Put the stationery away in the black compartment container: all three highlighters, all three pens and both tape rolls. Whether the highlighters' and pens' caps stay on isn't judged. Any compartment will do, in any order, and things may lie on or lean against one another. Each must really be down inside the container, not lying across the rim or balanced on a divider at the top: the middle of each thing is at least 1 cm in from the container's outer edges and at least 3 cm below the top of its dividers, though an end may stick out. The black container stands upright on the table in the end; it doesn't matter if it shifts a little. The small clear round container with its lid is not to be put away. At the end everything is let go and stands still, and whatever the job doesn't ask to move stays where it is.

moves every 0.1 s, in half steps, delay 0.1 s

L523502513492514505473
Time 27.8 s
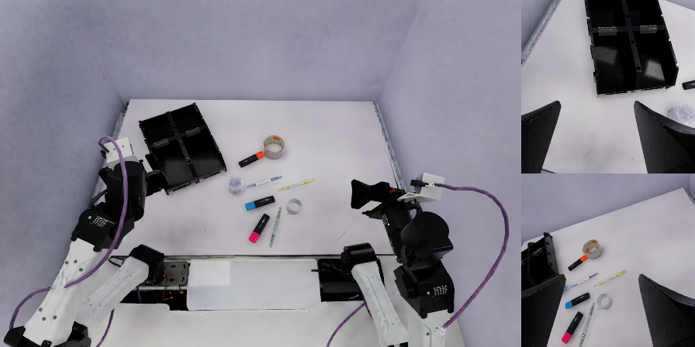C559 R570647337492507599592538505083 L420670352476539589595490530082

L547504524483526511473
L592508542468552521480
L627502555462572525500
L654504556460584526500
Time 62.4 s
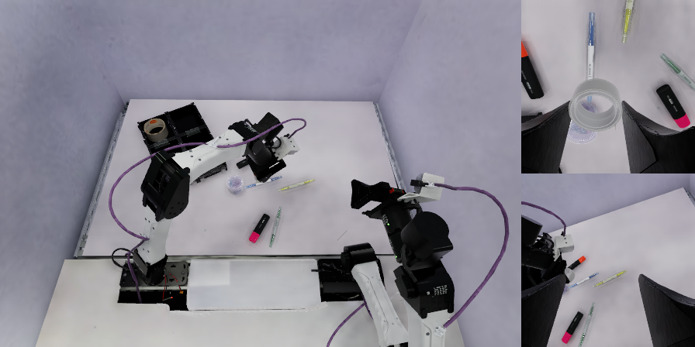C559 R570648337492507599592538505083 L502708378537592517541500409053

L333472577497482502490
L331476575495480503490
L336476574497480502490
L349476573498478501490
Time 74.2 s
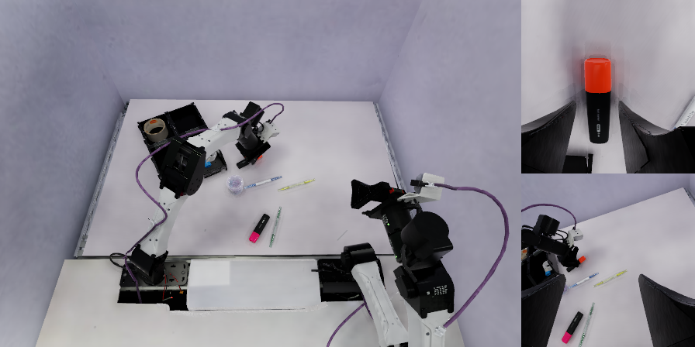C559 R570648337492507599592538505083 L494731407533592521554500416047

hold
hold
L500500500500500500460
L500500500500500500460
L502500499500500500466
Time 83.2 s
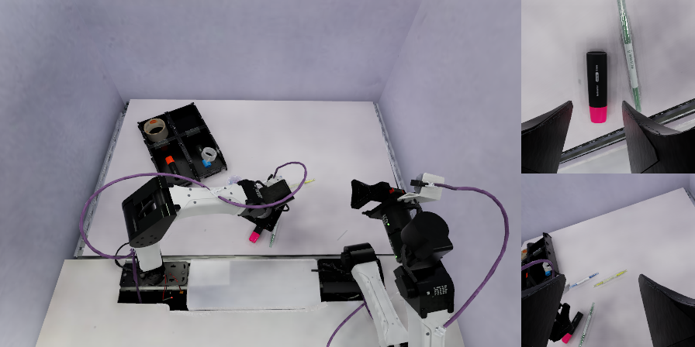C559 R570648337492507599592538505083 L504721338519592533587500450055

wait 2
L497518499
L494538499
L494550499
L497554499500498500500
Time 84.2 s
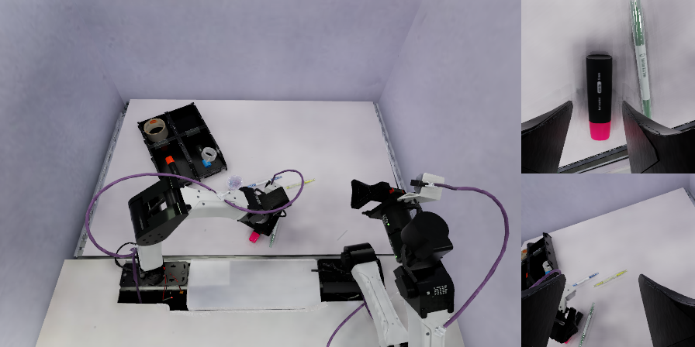C559 R570648337492507599592538505083 L502731337518593533587500451055

L504502502
hold
hold
hold
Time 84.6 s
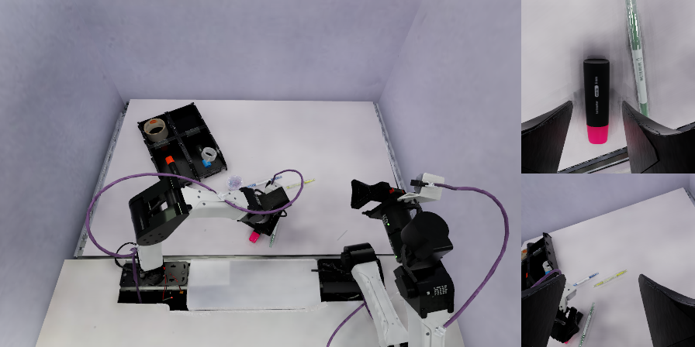C559 R570648337492507599592538505083 L503731338519592533587499451055

hold
L500502500500500500460
L500500500500500500460
L500500500500500500460
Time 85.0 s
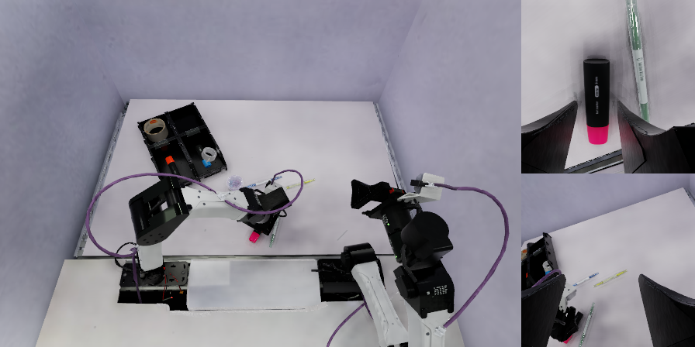C559 R570648337492507599592538505083 L503731338519592534587499451035

L500500500500500500475
L500500500500500500475
L500500500500500500475
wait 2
L500468500
L497438499
L472402519500492500490
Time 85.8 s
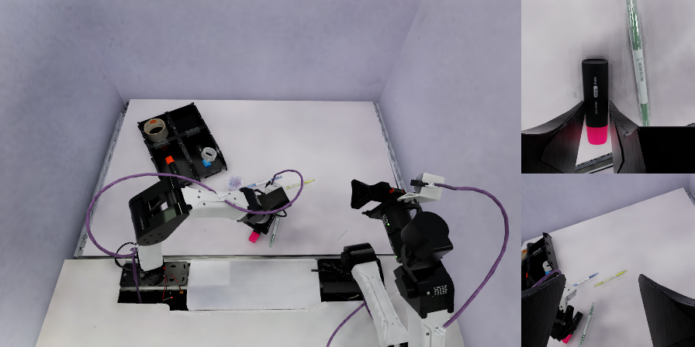C559 R570648337492507599592538505083 L503731337519592533587500451026

L451370539501484497490
L415356570503470493490
L384362593503460493490
L357388599501454497490
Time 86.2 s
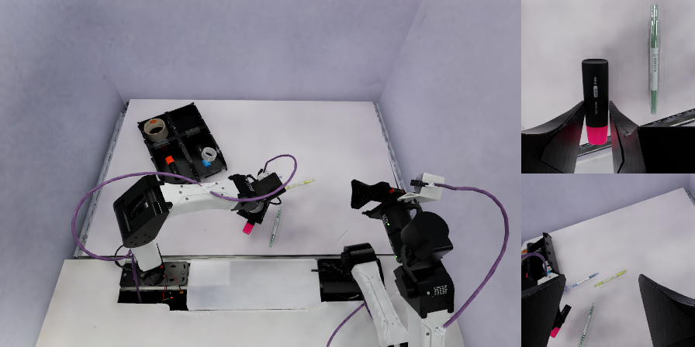C559 R570648337492507599592538505083 L495718344515592535592500460026

L347410596498452501490
L349428594498452501490
L351436593499452498490
L353446597501452497490
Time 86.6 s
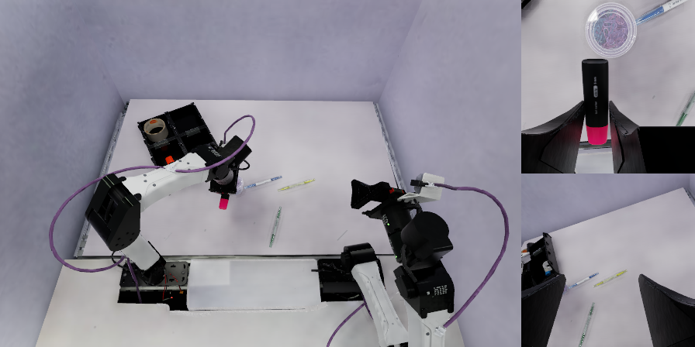C559 R570648337492507599592538505083 L471708360502593538600501491026

L356452597504454495490
L358458601504456495490
L361468601504458495490
L365478601501462494490
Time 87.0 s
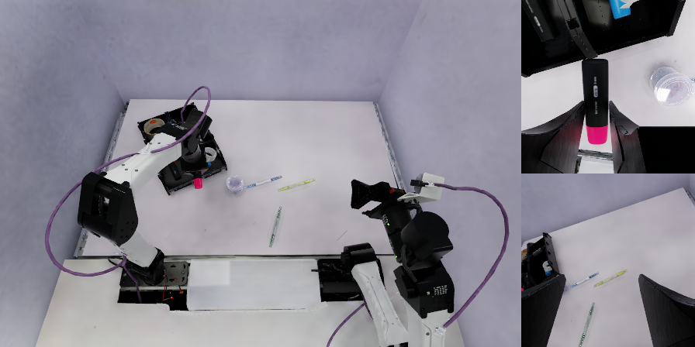C559 R570648337492507599592538505083 L446703376490592538597501522026

L368484598499466496490
L390492587501472494490
L406502576502478496490
L444532549502488496490
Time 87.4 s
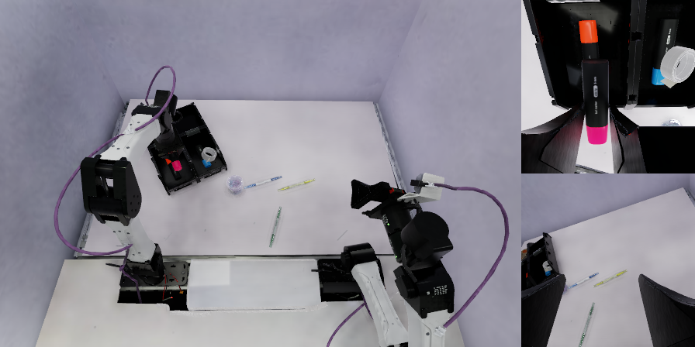C559 R570648337492507599592538505083 L424704391482592533589502545026

L469554537504496495490
L495570525507504496490
L506584513507506496490
L509576511507506496490
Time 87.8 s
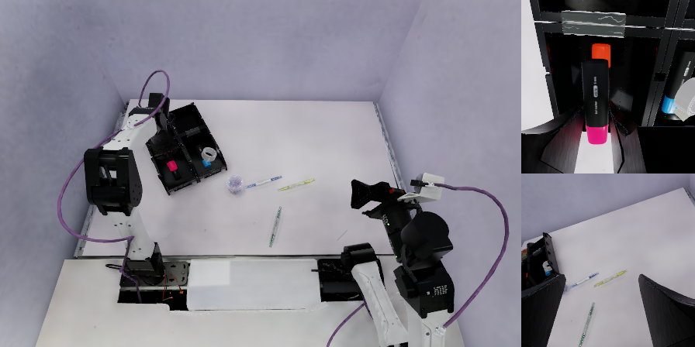C559 R570648337492507599592538505083 L419714394480593531587503549026

L511556517509508496490
L511524524511508495490
L511504524509508496490
L509496518507506496514
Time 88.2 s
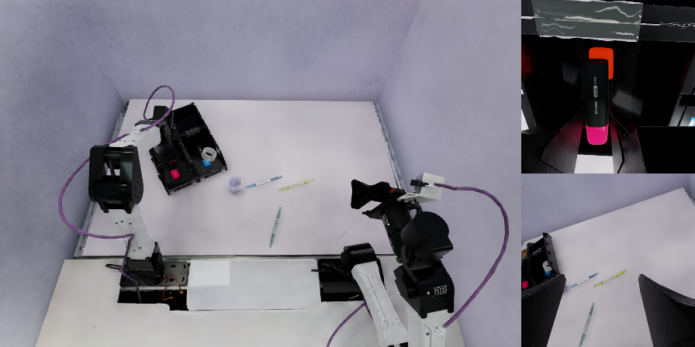C559 R570648337492507599592538505083 L419724393480593531587502549026

L508496512505506497510
L508496509502506496509
L509496506502506496500
L508496504502506496500
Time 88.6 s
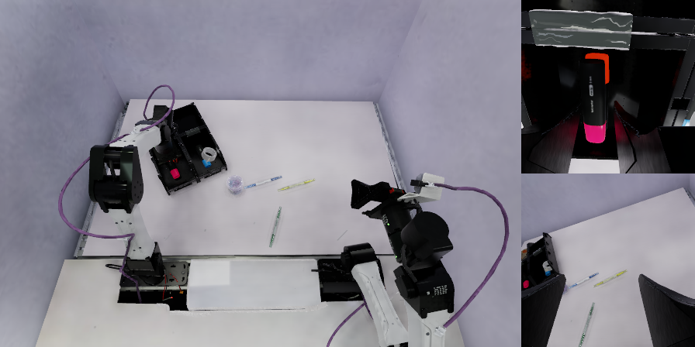C559 R570648337492507599592538505083 L419724395481592533587501549036

L505496504
L502496503
L501496502
hold
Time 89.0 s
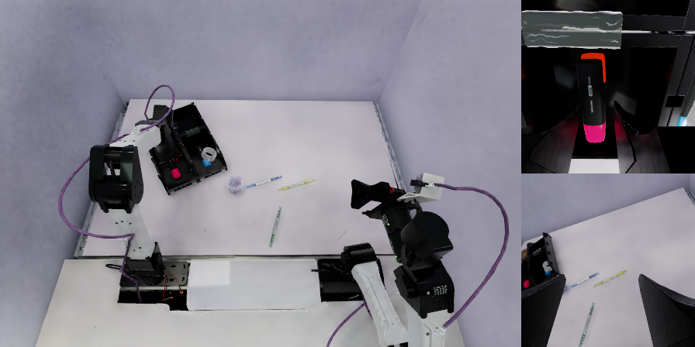C559 R570648337492507599592538505083 L420724395483592534588499547035

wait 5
L500468500
L500440500
L506396498
L513356501503502501500
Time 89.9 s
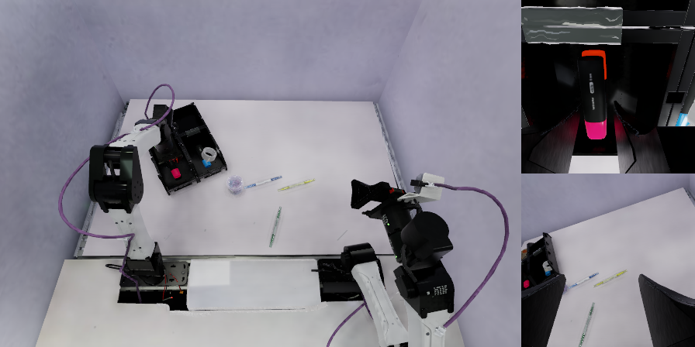C559 R570648337492507599592538505083 L420724394483593533589500546035

L544364490504514499494
L573394476502526499494
L622448456497548495495
L651478453496566493500
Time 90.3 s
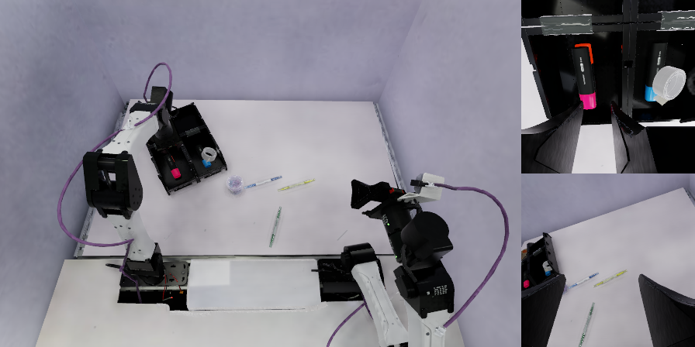C559 R570648337492507599592538505083 L427705396486591538592498540030

L669490458500580488500
L673496458503588486500
L672500463508590483500
L674500469510592482500
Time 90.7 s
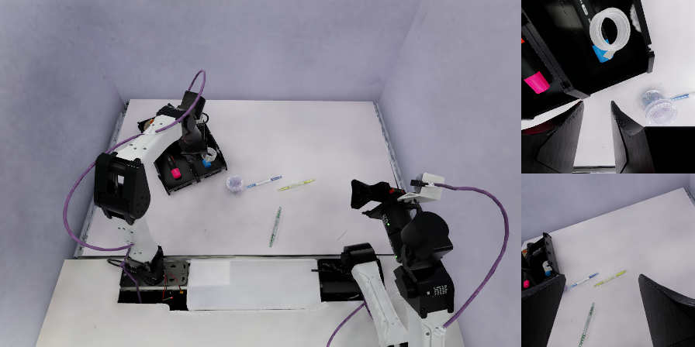C559 R570648337492507599592538505083 L452705390506592538600494501029

L678502472513592480500
L682508474512592478500
L684516477510590479500
L687518482509588477500
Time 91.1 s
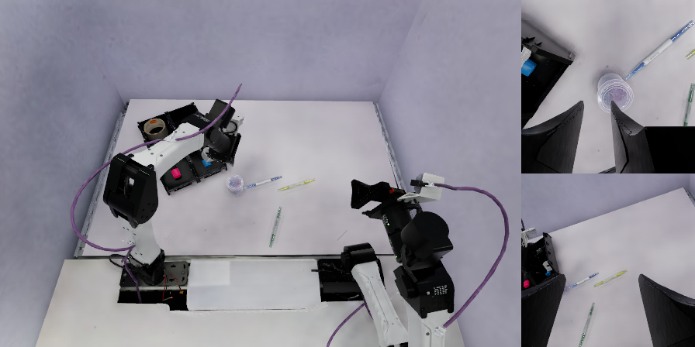C559 R570648337492507599592538505083 L479706385530589533589486456029

L690510483512586475500
L691502482513584472500
L689504478513578472500
L687510478511572473500
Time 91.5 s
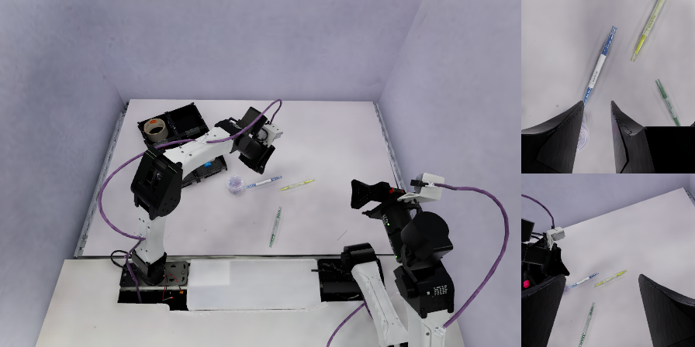C559 R570648337492507599592538505083 L506710382549585519562481424029

L659528479507556481500
L635542483505542485500
L592546490501526490500
L561546498499516491500
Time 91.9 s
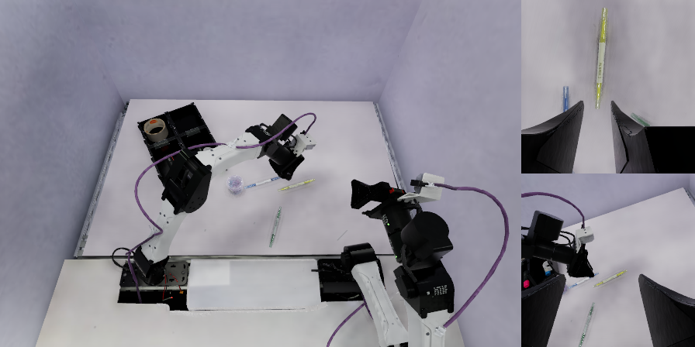C559 R570648337492507599592538505083 L530716379559580507537480409029

L535524503500508493500
L528504506502506492500
L523490506503504491500
L520488508503504491500
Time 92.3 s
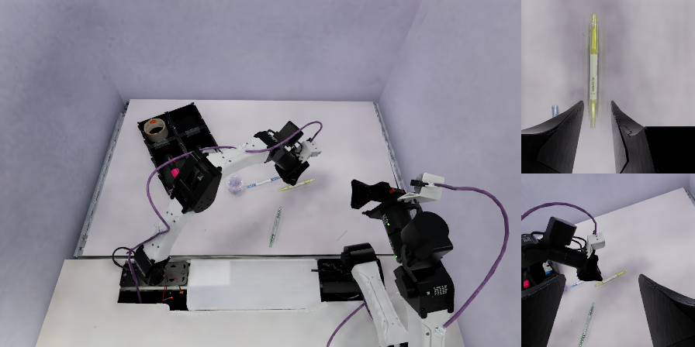C559 R570648337492507599592538505083 L534722378559581504534480408029

L516490506502504492500
L515492505500504493500
L514492503500504493500
L511496502
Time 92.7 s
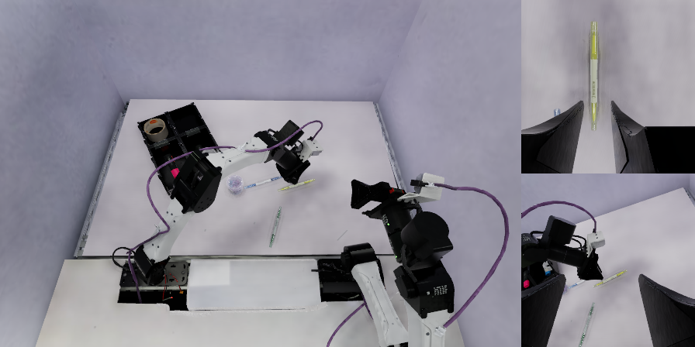C559 R570648337492507599592538505083 L535721379561579504533480408029

L504502499
L502506499
L499506498
hold
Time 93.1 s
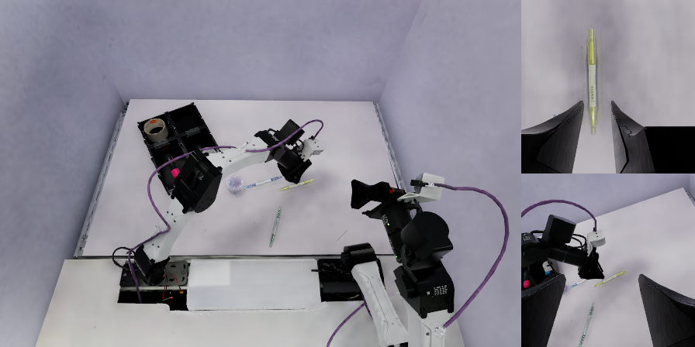C559 R570648337492507599592538505083 L537720379563578503531479407029

hold
hold
L504518502511498505500
L508538504521496510500
L509552506521496510500
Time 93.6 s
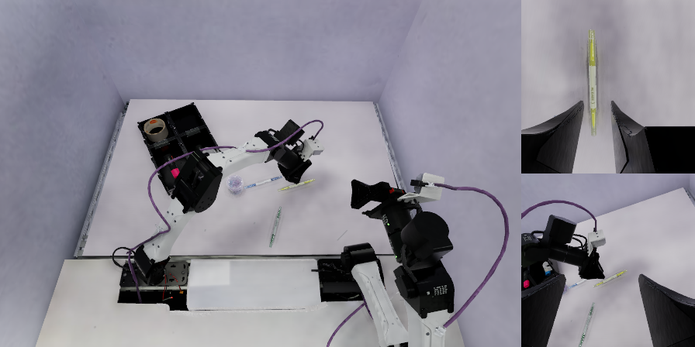C559 R570648337492507599592538505083 L537721379563577505531480407029

L505566504515496512500
L502560506508498509500
L495552511505496508500
L490538507504496507500
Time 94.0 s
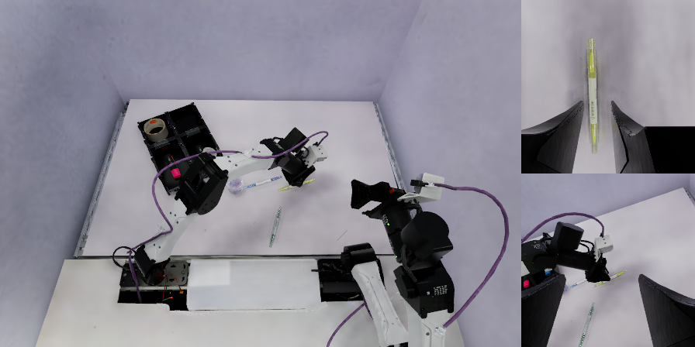C559 R570648337492507599592538505083 L540727379562578509530487406029

L489524505503496505500
L486520504503496505500
L485518503502496506500
L486518500502496506500
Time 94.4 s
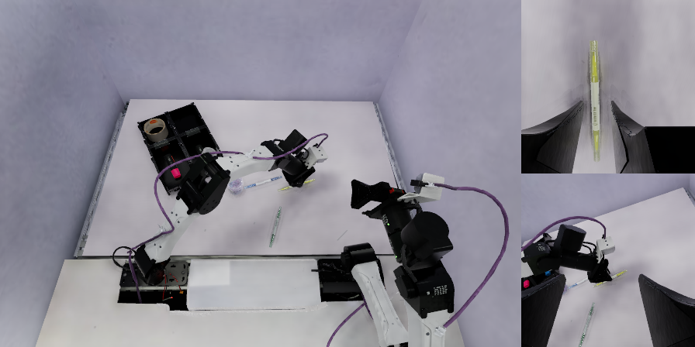C559 R570648337492507599592538505083 L541728380562578510530488405029

L486518500500496507500
L486514500500496507500
L491506501
L493504500
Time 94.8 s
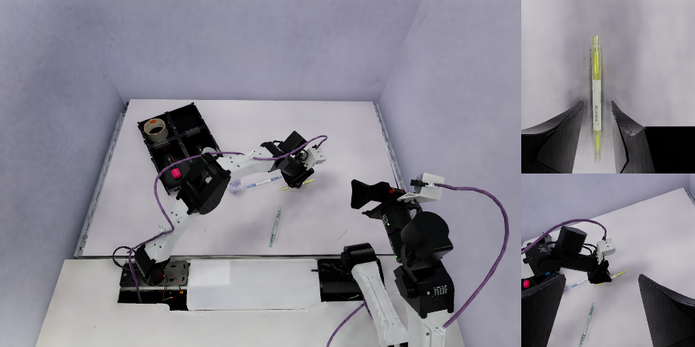C559 R570648337492507599592538505083 L540730380561579511531489406029

L494504499
L496502498
L498500497
L498500497
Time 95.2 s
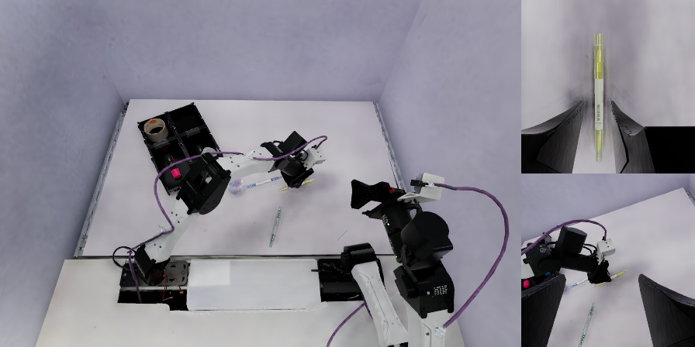C559 R570648337492507599592538505083 L539730380560579512532490406029

L498500497
hold
hold
hold
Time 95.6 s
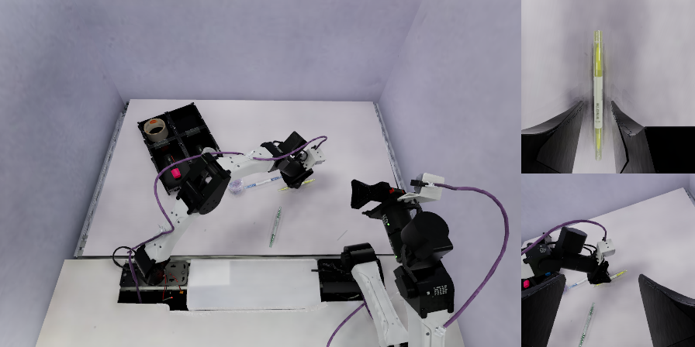C559 R570648337492507599592538505083 L539731380559580511532489406029

hold
L503504501
L503510501
L503518501502500499493
L503524501502500499493
L504528502502500499492
L501532502
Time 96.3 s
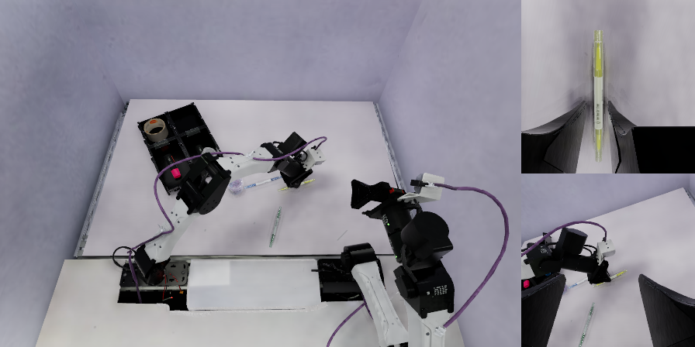C559 R570648337492507599592538505083 L539731380560579512532490406022

L500532500498500501495
L496532498
L495532496
L497532495
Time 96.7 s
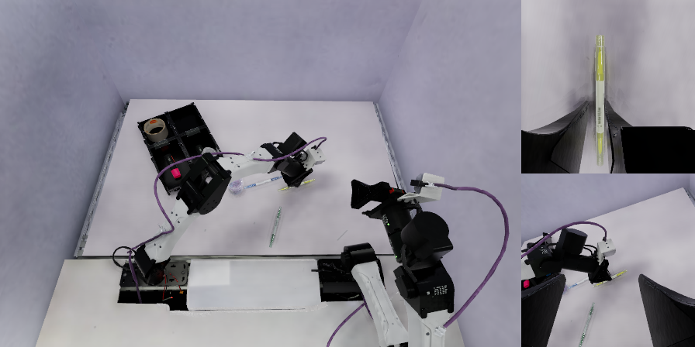C559 R570648337492507599592538505083 L539731381561578513532490406017

L496532493
L496532493
L494532494497500502483
L493530493496500505483
L491530489494500506490
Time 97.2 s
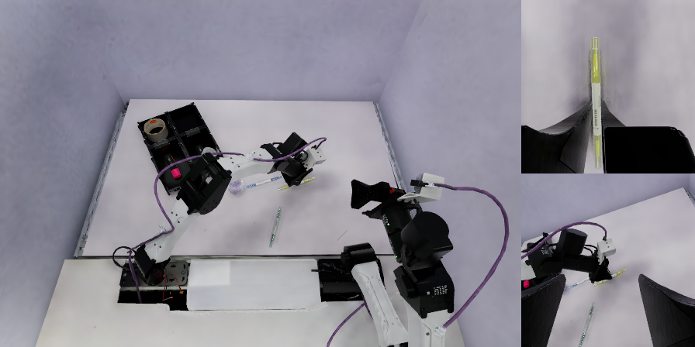C559 R570648337492507599592538505083 L540731381562577514532491406009

L488530489493500507493
L488530489494500506493
L488530489493500507493
L488530489493500507493
L488530489493500507493
